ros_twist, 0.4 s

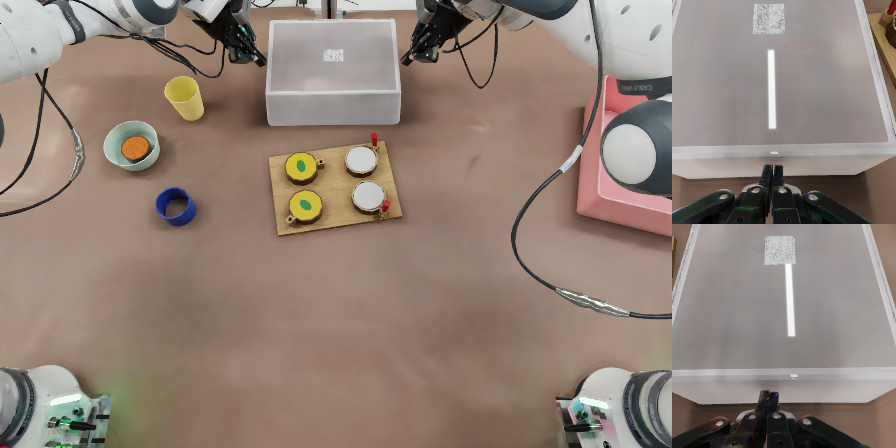R 742 -174 96, -2 51 -86, 100 4 0, 0. L 738 170 94, -1 -51 -86, -100 1 1, 0. Camera 19 -15 867, 37 1 -93, 0 -100 0

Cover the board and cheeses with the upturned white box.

right_twist: {linear: {x: -0.001, y: 0.025, z: -0.001}, angular: {x: -0.01, y: 0.01, z: -0.01}}
right_gripper: {position: 0.000}
left_twist: {linear: {x: -0.001, y: -0.024, z: 0.000}, angular: {x: -0.01, y: 0.00, z: -0.01}}
left_gripper: {position: 0.000}
